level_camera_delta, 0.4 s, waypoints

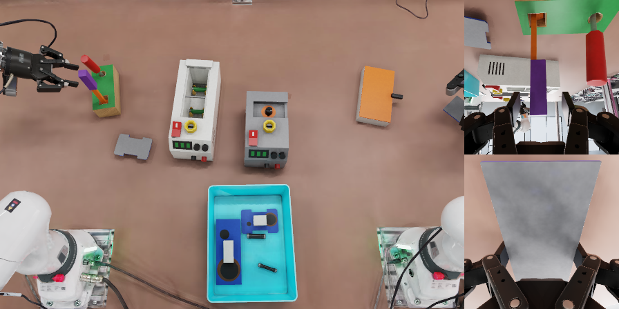R 785 1011 451, 27 92 -28, 75 -2 66, 77. L -479 841 537, 78 61 12, -14 -2 99, 52. Camera 1054, -1 95 32, 100 1 0

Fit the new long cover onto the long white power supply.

R385387508488509531460 L633403521500504485511
